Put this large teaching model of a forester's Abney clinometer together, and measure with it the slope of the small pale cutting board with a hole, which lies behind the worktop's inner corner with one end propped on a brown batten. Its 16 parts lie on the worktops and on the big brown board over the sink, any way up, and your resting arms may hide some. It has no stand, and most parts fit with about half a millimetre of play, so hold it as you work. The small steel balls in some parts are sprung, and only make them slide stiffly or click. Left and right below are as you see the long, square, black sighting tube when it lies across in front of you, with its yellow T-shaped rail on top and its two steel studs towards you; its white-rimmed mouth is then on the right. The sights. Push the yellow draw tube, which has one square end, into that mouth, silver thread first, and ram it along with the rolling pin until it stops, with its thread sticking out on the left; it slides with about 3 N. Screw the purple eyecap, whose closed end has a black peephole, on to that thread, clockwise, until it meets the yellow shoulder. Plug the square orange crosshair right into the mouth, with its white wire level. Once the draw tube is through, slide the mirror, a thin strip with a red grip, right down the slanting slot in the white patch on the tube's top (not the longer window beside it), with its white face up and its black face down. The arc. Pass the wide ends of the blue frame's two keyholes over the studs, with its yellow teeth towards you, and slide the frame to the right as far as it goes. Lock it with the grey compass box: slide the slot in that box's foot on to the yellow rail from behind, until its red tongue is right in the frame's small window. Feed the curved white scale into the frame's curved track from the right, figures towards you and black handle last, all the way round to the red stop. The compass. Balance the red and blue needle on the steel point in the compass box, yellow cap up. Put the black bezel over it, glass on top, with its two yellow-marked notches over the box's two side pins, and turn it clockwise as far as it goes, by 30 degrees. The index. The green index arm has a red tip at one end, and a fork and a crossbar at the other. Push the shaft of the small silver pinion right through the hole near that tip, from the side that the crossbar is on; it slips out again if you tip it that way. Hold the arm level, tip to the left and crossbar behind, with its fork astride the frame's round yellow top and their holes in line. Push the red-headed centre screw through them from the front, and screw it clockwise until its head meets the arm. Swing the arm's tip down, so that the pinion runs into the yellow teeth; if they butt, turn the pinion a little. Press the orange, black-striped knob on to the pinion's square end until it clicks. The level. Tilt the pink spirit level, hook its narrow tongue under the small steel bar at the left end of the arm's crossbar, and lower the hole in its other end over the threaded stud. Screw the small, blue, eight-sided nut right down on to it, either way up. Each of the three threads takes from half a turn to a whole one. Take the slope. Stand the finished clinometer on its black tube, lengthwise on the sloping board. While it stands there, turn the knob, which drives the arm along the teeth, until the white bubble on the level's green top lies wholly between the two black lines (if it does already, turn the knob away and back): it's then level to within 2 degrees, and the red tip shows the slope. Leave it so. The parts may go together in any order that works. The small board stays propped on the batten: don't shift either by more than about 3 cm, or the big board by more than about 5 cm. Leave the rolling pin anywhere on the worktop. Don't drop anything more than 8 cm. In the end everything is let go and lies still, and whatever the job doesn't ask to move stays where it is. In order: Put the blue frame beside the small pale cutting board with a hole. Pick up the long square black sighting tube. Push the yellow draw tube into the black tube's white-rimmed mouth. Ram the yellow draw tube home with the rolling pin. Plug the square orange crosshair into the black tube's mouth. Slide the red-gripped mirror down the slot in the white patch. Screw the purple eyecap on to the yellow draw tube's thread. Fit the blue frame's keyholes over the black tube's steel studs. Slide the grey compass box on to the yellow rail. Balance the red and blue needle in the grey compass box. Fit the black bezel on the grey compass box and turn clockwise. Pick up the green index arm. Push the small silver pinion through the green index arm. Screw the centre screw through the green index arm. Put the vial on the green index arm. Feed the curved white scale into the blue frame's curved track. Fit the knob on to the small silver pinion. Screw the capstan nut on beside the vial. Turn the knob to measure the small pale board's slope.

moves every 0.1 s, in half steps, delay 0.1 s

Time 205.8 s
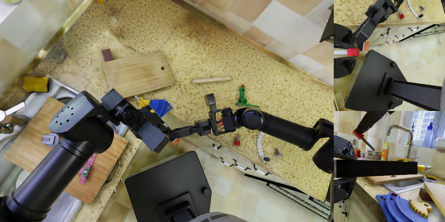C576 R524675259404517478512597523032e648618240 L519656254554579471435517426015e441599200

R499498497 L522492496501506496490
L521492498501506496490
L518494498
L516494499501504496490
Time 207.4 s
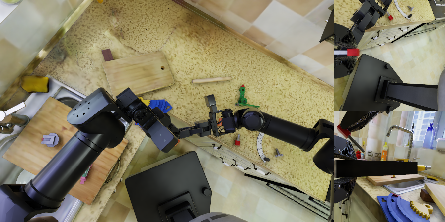C576 R523674258404516478511597522032e648618240 L529657253557575466430523432015e445601205

R499498497 L497502508
L497502508
L497502508
L495502507
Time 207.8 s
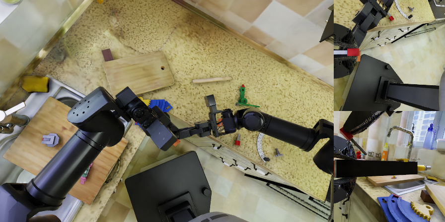C576 R523674258404516478511597522032e648618240 L528658254557575466430523432015e446602205

L498502503
hold
hold
hold
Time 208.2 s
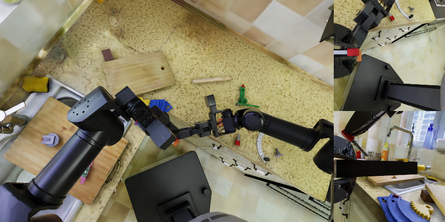C576 R523674258404516478511597522032e648618240 L528658255557575466430523432015e447602206

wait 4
L494500505500504500490
L492502509499508502490
L493502510
L497504508
L494506508500502500490
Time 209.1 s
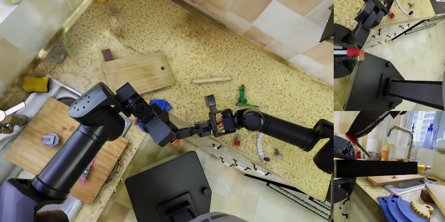C576 R523674258404516478511597522032e648618240 L526659256555575464427522435015e449602207

L499504504
Le502492504
Le497492501
hold
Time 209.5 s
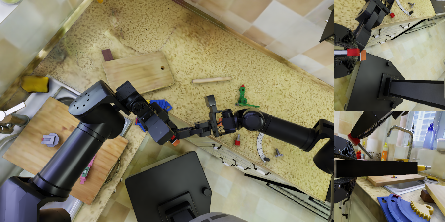C576 R523674258404516478511597522032e648618240 L526659257555575463427522436015e450602208

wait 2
L497502501
L497504501500496500490
L496508502
L493510503
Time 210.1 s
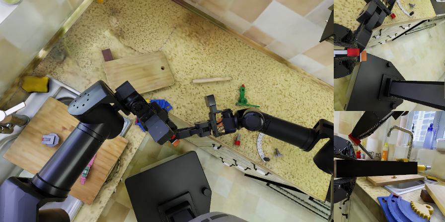C576 R523674258404516478511597522032e648618240 L526659257555575464427522435015e450602208

L494510505
L497508505
L497506505
L497506505
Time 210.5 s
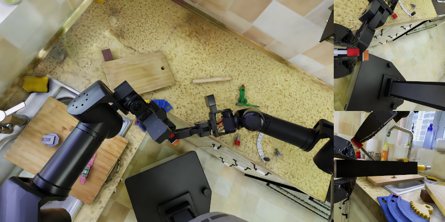C576 R523674258404516478511597522032e648618240 L525661258555575464428522435015e450602208

L498504503
Le498490503
Le498490503
hold
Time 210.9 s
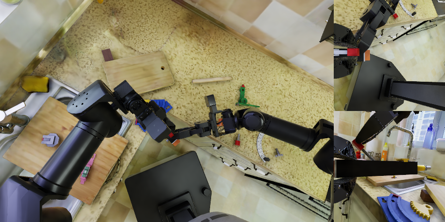C576 R523674258404516478511597522032e648618240 L525662259555575464428522434015e451602209

hold
hold
L497506505
L493510510
L490514515
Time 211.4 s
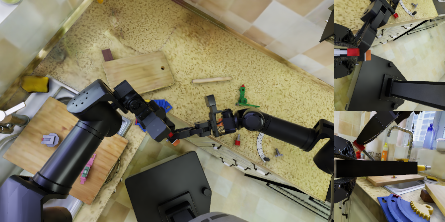C576 R523674258404516478511597522032e648618240 L524662259555575464428522435015e451602209

L490514515501498498490
L491512513
L495506507
L495506507
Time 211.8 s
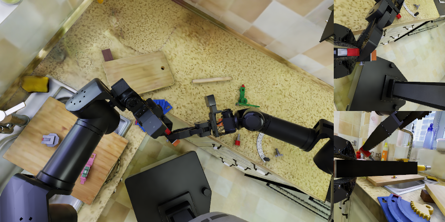C576 R523674258404516478511597522032e648618240 L523664262556575465428523434016e453603210

L494508508
L493510510e514494512
L494508508e512492511
L494506508
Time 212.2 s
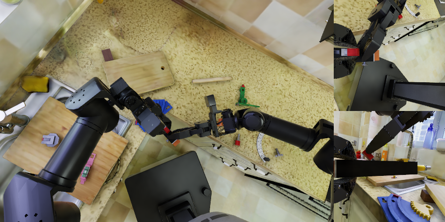C576 R523674258404516478511597522032e648618240 L522666263556575465428523434016e455603211

L497504505
L496504502
L496502502
L496502502
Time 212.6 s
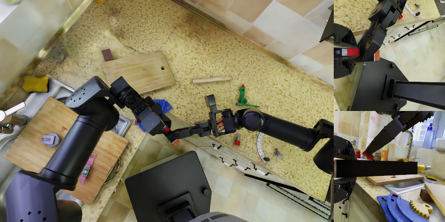C576 R524675258404516478511597522032e648618240 L522666264556575465428523435015e456603212

L496502502
L496502502
L496502502
L496502502
L496502502
L496502502
L496502502
L496502502
L496502502
L496502502499500502514
L496502502499500502514
L497502501500500500512
R502506508 L502498497500500500505
R502506508 L504498498
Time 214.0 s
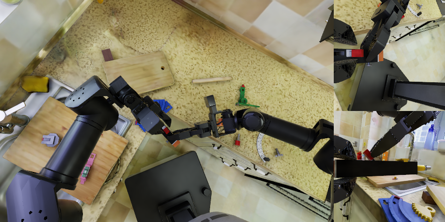C576 R523674257404515477510597522032e648618240 L521667264556575465428523434027e456603212

R501504506
hold
hold
L492488504
L486478510
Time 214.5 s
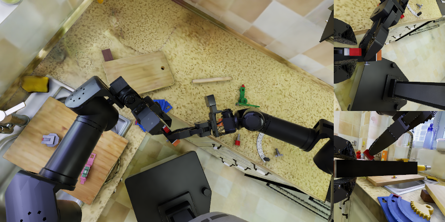C576 R523674258404516478511597522032e648618240 L521666264556575465428522434027e455603212

L478466518501500498509
L474460521501500498509
L476464520501500498507
L481470516
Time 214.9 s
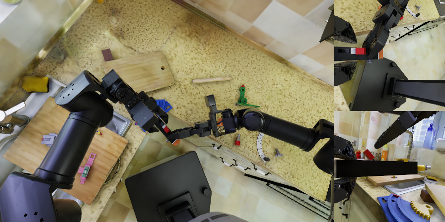C576 R523674258404516478511597522032e648618240 L516659267556575464428522435035e456600213

L493484510e501482506
L499492504e498486503
hold
hold
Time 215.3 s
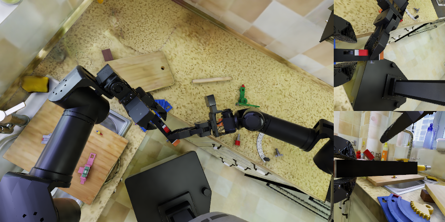C576 R523674258404516478511597522032e648618240 L515657268556575465428523435036e456598214

hold
hold
R506500499502498501490 L487504498501498503520
R513502499503494502490 L476506496502496504520
R516500499506494502490 L470506494502496504515
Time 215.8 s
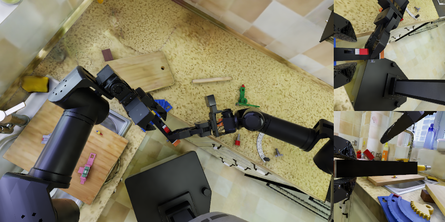C576 R524675258404516477510597523032e648618240 L514658268556576465428523434045e455598213

R516500501506494502490 L468506493501496506506
R516498501506494502490 L470506494501496506500
R511500502 L479502495
R512500501503496502490 L481504496503498502500e486482493
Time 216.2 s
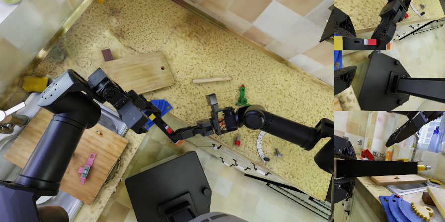C576 R527675258405516474508596528032e648617240 L508659267554578467429521433055e451597211

R514498497503494502490 L476506496502498504500e484480491
R516500499504494501490 L465506491501498506500
R516498499506494502490 L468506493501496506500
R517498500506494502490 L468506493504496505500
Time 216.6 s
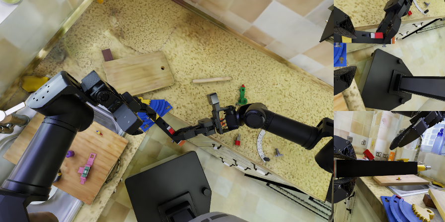C576 R530675257406516470506595532032e648616241 L502660265552580470430520432055e447594209

R517498500506494502490 L470506494502498504500
R516498501506494502490 L468506493502498504500
R512500501 L479504495
R512498501503496502490 L479504495502496504500
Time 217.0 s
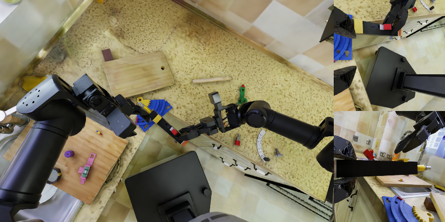C576 R532675257407516467503594535032e649616241 L498661264550582472430519431055e444593206

R516498499504494501490 L477506494501496506500
R516498501506494502490 L470506491501496506500
R517496500506494502490 L470506491501496506500
R516496499506494502490 L470508494501496506500
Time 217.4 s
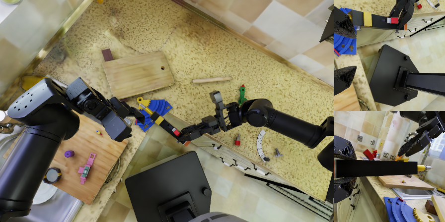C576 R535675257408516464501592538032e649615241 L493663263548584474431517430055e442592203

R514496500506494502490 L470508494502498504500
R514494500505494503490 L471506492502498504500
R512496501503496502490 L479504495
R512498501504496501490 L479504495502496504500
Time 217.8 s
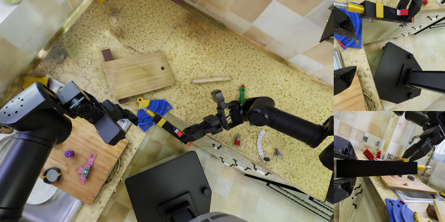C576 R537674256410516460498591542032e650614241 L487664262546585475432516429055e439591201

R514496500506494502490 L476506493503496507500e486488485
R516494501506492502490 L470506491503496507500
R516494501506494502490 L470506491501496506500
R514496500506494502490 L470508491501496506500
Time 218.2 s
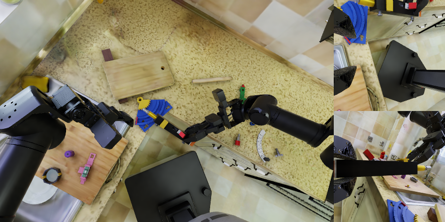C576 R540674256411517457495589545032e650613242 L483665261543587478433514427055e436590198

R516496499505492503490 L471508492501496506500
R514496500505492503490 L471506492502496504500
R509496501503496502490 L479504495
R510496500504496501490 L478504492502498504500
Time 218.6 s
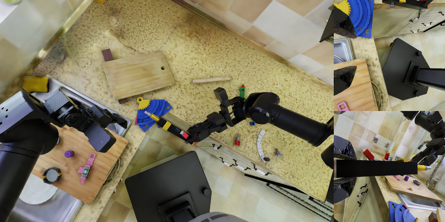C576 R543673255413517453491587548032e650612242 L477667259541589480434513426055e434589195

R514496500506494502490 L476506493503498507500
R516494501506492502490 L470506491503496507500
R514494500505492503490 L472504491501496506500
R516496501505494503490 L472506491501496506500
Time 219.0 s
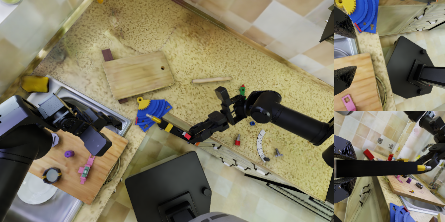C576 R545673255416518450488585551032e650612242 L472668258537591482435511425055e432588192

R517498500506494502490 L471506492503496507500
R517496500506492502490 L470506491504496505500
R512494501504494501490 L480502494
R511496502504496501490 L478504492501496503500
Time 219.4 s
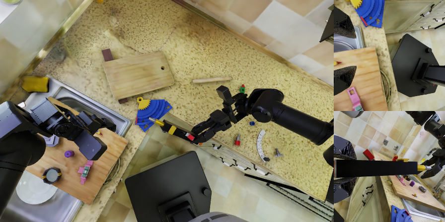C576 R548672255418519446484583554032e650611243 L467669256534593484437510423055e430587189

R514496500506494502490 L477506491501496506500
R517496500505492503490 L471506490503496507500
R517494500505492503490 L472504491503496507500
R516496501506494502490 L471504490503496507500e490508479
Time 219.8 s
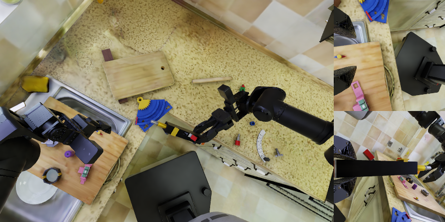C576 R551672254421520443480580556032e651610243 L462670254531594486438509422055e428587186

R514496500506494502490 L472506491501496506500e490510479
R517496500506492502490 L474506492502496504500
R513496499503494502490 L482504495
R512496504503496502490 L481502492502496504500
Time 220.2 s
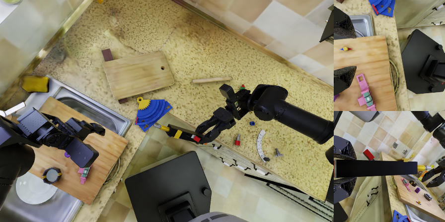C576 R553671254423521439476578558032e651609243 L456672253527595487440507421055e427588182

R514496500504494501490 L477504491501496506500
R516496501506492502490 L472504491503496507500
R516494501506492502490 L471504490503496507500
R518496503506492502490 L472504488504496505500
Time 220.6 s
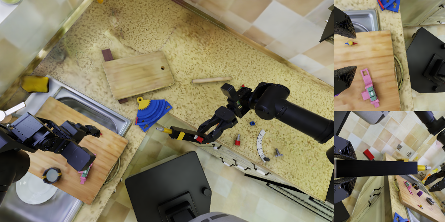C576 R556671254426522436472575559032e651609243 L452672251524597489441505419055e425587179

R519496501506492502490 L471506490504496505500
R519496501504492501490 L471506490501496506500
R512496501 L483502493
R511496502503496502490 L481502492502496504500
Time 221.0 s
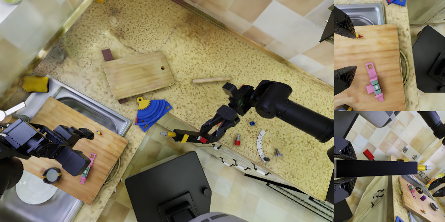C576 R559670254430524433468573560032e651608244 L447674249520598492443505418055e424587175

R516496501506494502490 L475504490503496507500
R519496501506492502490 L470506487503496507500
R518496503506492502490 L474504489503496507500
R516496501504492501490 L472504488503494507500
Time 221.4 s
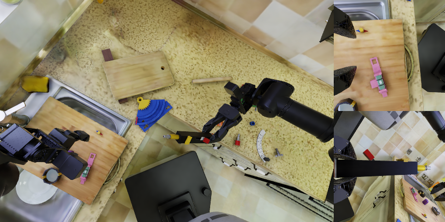C576 R562669254434526430463570561032e651607244 L441675247515599494445503416055e423586172

R516496501504492501490 L474504489501496506500
R516496501506492502490 L472504488501496506500
R512498501 L482502495
R513496502502496501490 L483502493502496504500
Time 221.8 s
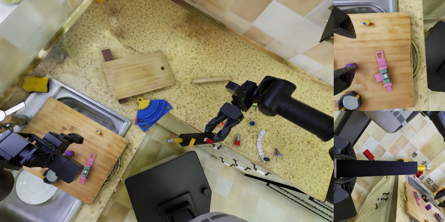C576 R564669254437528428459567562032e651607244 L437675245512599495447502415055e422586169

R516496501503494502490 L478504492504496505500
R516496501506494502490 L476504489501496506500
R514498500504494501490 L478504490501496506500
R513496502503494499490 L481502492
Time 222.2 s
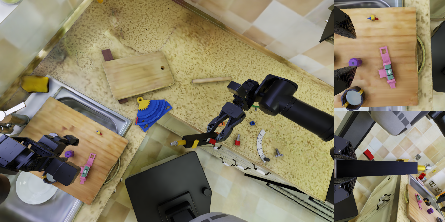C576 R567669254440529426456565562032e651606244 L433676244509600497449501414055e422586166

R511498502503496499490 L481502492502498504500
R509496501503496502490 L483502493e497508486
R510498500 L486502493502498504500
R512498501503496499490 L489502495
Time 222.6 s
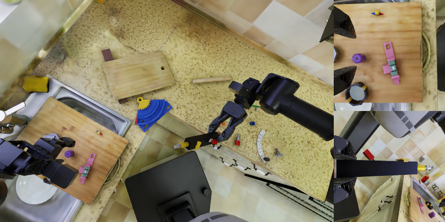C576 R569668254442531424453563562032e651606244 L429677242506600498450501413055e421587164

R512498501 L489502495501498503500
R506496502 L489500498
R507498500502498501490 L491500496502498501500
R507498500 L491502496
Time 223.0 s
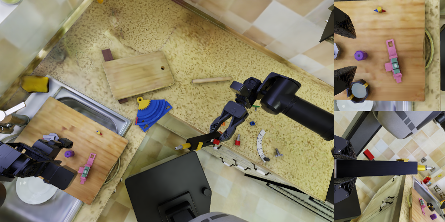C576 R570668254444532424452562561032e652605244 L427677241504600498451500413055e421587163

R507498500502498501490 L492502497501498503500
R506498502e498488506 L492502497
R506498502500498500490e498488506 L493500495
R508500503 L492500494502498501500
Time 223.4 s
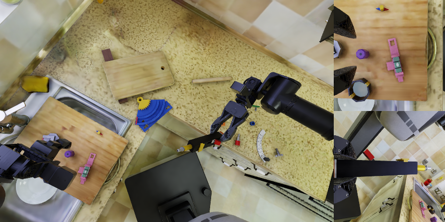C576 R571668254445532423450561561032e652604245 L426677241503600499451500413055e421587162

R506500502503498499490 L491502496
R506500502 L492502497
R507496500 L492502497501498503500
R507498500500498500490 L491502496
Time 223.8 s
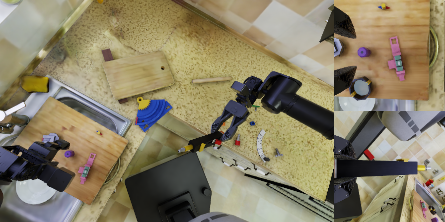C576 R572668254446533423449561561032e652604245 L424677240502600500453500412055e421587161

R507498500 L493502495
R504498501502498501490 L493502495
R504498501 L493502495
L495502497
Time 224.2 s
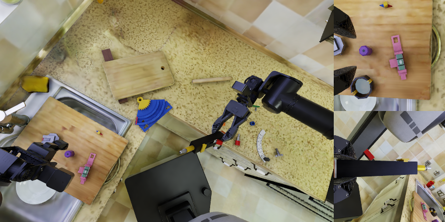C576 R573667254447534422448560561032e652603245 L423677240501600500453500412055e421587160

hold
hold
hold
hold
hold
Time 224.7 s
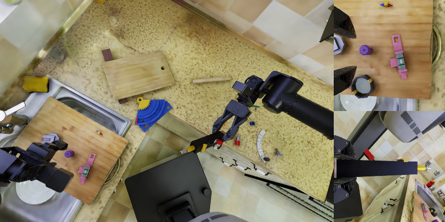C576 R573667254447534422448560561032e652603245 L423678240501600500453500412055e421587160

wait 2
L504518501501494503492
L508536503501488503492
L513544499500488500494
L512538501500492500500
L510530500500494500500
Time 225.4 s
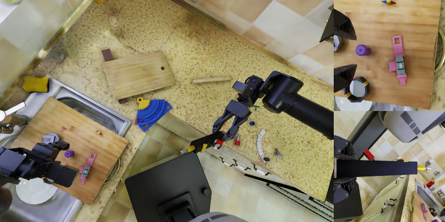C576 R573667254447534422448560561032e652603245 L423684240500600501460500408049e421588160

L509524501500496500500
L506520502
L506516502500498500500
L503514502
